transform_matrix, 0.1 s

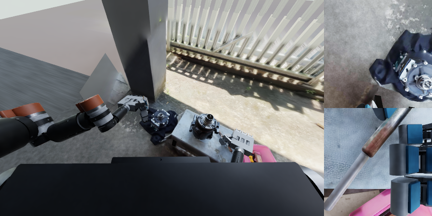R 388 -449 256, -13 2 -99, -31 95 6, 0, tips -101 -72 131, -89 -96 125, -49 -85 86, -25 -100 81. L 520 115 400, -32 -3 -95, 90 31 -31, 109, tips -103 46 144, -138 176 141, -108 191 140, -76 201 139. Base. Camera 129 -2 993, 61 -1 -79, -1 -100 0
right matrix: -0.942 -0.310 -0.130 0.388 -0.315 0.949 0.017 -0.449 0.118 0.057 -0.991 0.256; gripper: 0.000; thumb: -0.101 -0.072 0.131; index: -0.089 -0.096 0.125; middle: -0.049 -0.085 0.086; ring: -0.025 -0.100 0.081
left matrix: -0.306 0.897 -0.320 0.520 0.950 0.312 -0.033 0.115 0.070 -0.314 -0.947 0.400; gripper: 0.109; thumb: -0.103 0.046 0.144; index: -0.138 0.176 0.141; middle: -0.108 0.191 0.140; ring: -0.076 0.201 0.139
base: 0.000 0.000 0.000

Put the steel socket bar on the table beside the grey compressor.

right matrix: -0.942 -0.310 -0.130 0.388 -0.315 0.949 0.019 -0.450 0.118 0.059 -0.991 0.255; gripper: 0.013; thumb: -0.101 -0.071 0.132; index: -0.089 -0.096 0.126; middle: -0.056 -0.099 0.108; ring: -0.031 -0.114 0.103
left matrix: -0.305 0.897 -0.320 0.520 0.950 0.311 -0.033 0.115 0.070 -0.314 -0.947 0.400; gripper: 0.112; thumb: -0.102 0.046 0.144; index: -0.137 0.175 0.141
